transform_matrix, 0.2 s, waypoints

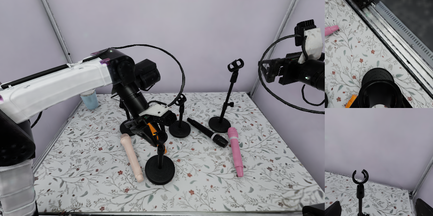R 357 -336 395, 98 18 -11, 20 -97 15, 92. L 180 31 237, -40 -50 -77, -78 62 1, 39. Camera -91 9 579, 77 2 -64, 2 -100 -1
right matrix: 0.084 0.197 0.977 0.357 0.171 -0.969 0.181 -0.336 0.982 0.152 -0.115 0.395; gripper: 0.092
left matrix: -0.476 -0.781 -0.404 0.180 -0.602 0.625 -0.498 0.031 0.641 0.006 -0.767 0.237; gripper: 0.039

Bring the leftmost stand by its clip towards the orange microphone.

right matrix: 0.083 0.198 0.977 0.357 0.171 -0.968 0.181 -0.336 0.982 0.152 -0.114 0.395
left matrix: -0.488 -0.737 -0.467 0.165 -0.508 0.675 -0.535 0.021 0.710 -0.024 -0.704 0.226; gripper: 0.032
